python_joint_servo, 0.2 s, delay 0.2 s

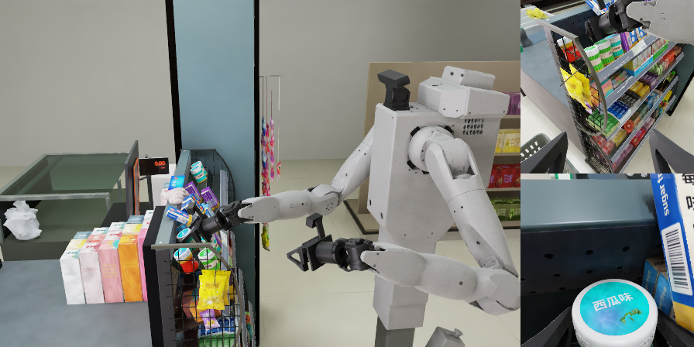R joints -45 11 32 56 -37 -34 -56, 845 64 84, 82 -25 -51, -23 -97 11, 59. L joints -10 48 25 -109 33 32 63, 519 403 200, 58 -74 -34, -79 -62 1, 65. Torso joints -63. Base. Camera 763 1516 846, -11 -93 -34, -99 12 0
right.servo_j([-0.781, 0.189, 0.552, 0.977, -0.637, -0.592, -0.975])
right.gripper.move(0.059)
left.servo_j([-0.170, 0.832, 0.441, -1.898, 0.572, 0.557, 1.092])
left.gripper.move(0.065)
torso.move(-0.063)
base.move(0.000, 0.000, 0.000)

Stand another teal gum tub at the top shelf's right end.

right.servo_j([-0.789, 0.195, 0.549, 0.964, -0.636, -0.590, -0.979])
right.gripper.move(0.041)
left.gripper.move(0.066)
